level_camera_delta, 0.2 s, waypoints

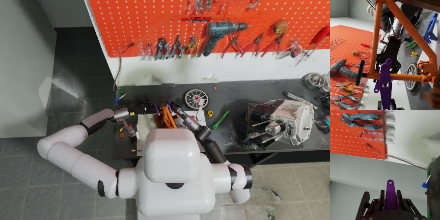R 19 944 560, -73 -16 66, -5 98 19, 25. L -61 961 549, 93 -1 36, 10 97 -23, 20. Camera 1152, 1 88 47, 100 -1 0

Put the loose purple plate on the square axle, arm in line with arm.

R493500497500499500475 L500500500500500500486
